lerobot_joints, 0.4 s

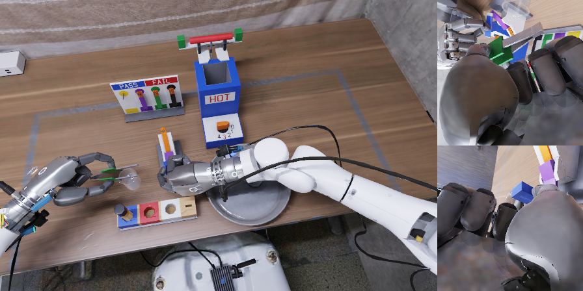R joints -31 -43 -56 -102 -141 10 -35, 481 79 74, 70 45 -56, 38 -89 -25, 18, tips -10 -155 231, -7 -177 232, 4 -143 136, 26 -145 127, 36 -153 115. L joints 61 59 16 -81 3 -51 -5, 455 209 143, -1 -78 -63, 97 -15 17, 23, tips -46 154 223, -46 185 224, -16 144 127, 5 147 123, 21 152 116. Camera 171 6 763, 45 -9 -89, -20 -98 0
{"right_j1.pos": -30.6, "right_j2.pos": -42.6, "right_j3.pos": -56.3, "right_j4.pos": -102.0, "right_j5.pos": -141.1, "right_j6.pos": 10.2, "right_j7.pos": -35.4, "right_grip.pos": 19, "right_thumb_x.pos": -10.2, "right_thumb_y.pos": -155.3, "right_thumb_z.pos": 231.5, "right_index_x.pos": -6.8, "right_index_y.pos": -177.2, "right_index_z.pos": 231.7, "right_middle_x.pos": 3.6, "right_middle_y.pos": -143.2, "right_middle_z.pos": 136.0, "right_ring_x.pos": 25.5, "right_ring_y.pos": -145.2, "right_ring_z.pos": 127.4, "right_little_x.pos": 35.8, "right_little_y.pos": -152.8, "right_little_z.pos": 114.5, "left_j1.pos": 61.3, "left_j2.pos": 58.8, "left_j3.pos": 15.9, "left_j4.pos": -80.8, "left_j5.pos": 3.4, "left_j6.pos": -50.9, "left_j7.pos": -5.0, "left_grip.pos": 24, "left_thumb_x.pos": -46.5, "left_thumb_y.pos": 154.0, "left_thumb_z.pos": 222.6, "left_index_x.pos": -46.3, "left_index_y.pos": 184.8, "left_index_z.pos": 224.2, "left_middle_x.pos": -16.3, "left_middle_y.pos": 143.6, "left_middle_z.pos": 126.7, "left_ring_x.pos": 5.2, "left_ring_y.pos": 146.9, "left_ring_z.pos": 122.9, "left_little_x.pos": 21.4, "left_little_y.pos": 152.0, "left_little_z.pos": 115.8}

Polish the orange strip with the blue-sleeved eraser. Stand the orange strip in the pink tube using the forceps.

{"right_j1.pos": -24.8, "right_j2.pos": -37.8, "right_j3.pos": -53.7, "right_j4.pos": -91.2, "right_j5.pos": -135.6, "right_j6.pos": 8.9, "right_j7.pos": -43.0, "right_grip.pos": 10, "right_thumb_x.pos": -10.4, "right_thumb_y.pos": -154.7, "right_thumb_z.pos": 231.8, "right_index_x.pos": -6.8, "right_index_y.pos": -177.3, "right_index_z.pos": 231.7, "right_middle_x.pos": 3.6, "right_middle_y.pos": -143.2, "right_middle_z.pos": 136.0, "right_ring_x.pos": 25.5, "right_ring_y.pos": -145.2, "right_ring_z.pos": 127.4, "right_little_x.pos": 35.8, "right_little_y.pos": -152.8, "right_little_z.pos": 114.5, "left_j1.pos": 61.3, "left_j2.pos": 58.8, "left_j3.pos": 15.9, "left_j4.pos": -80.8, "left_j5.pos": 3.4, "left_j6.pos": -50.9, "left_j7.pos": -5.0, "left_grip.pos": 24, "left_thumb_x.pos": -46.5, "left_thumb_y.pos": 154.0, "left_thumb_z.pos": 222.6, "left_index_x.pos": -46.3, "left_index_y.pos": 184.8, "left_index_z.pos": 224.2, "left_middle_x.pos": -16.3, "left_middle_y.pos": 143.7, "left_middle_z.pos": 126.7, "left_ring_x.pos": 5.3, "left_ring_y.pos": 146.8, "left_ring_z.pos": 123.0, "left_little_x.pos": 21.4, "left_little_y.pos": 152.0, "left_little_z.pos": 115.8}
